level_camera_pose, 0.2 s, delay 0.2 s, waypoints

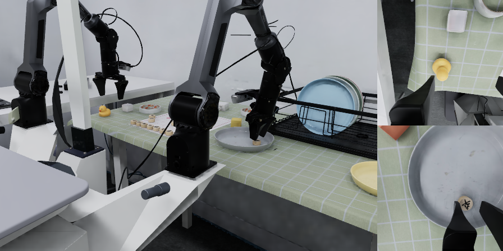R 209 334 961, -14 98 15, 71 0 71, 38. L -302 282 1287, 0 100 0, 80 0 -59, 99. Camera 372, 0 30 95, 100 0 0
R552584490486598515571500571038 L424570572500600500580500441099

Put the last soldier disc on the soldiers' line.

R552584490486598515570500571038 L424570572501600500580500441099
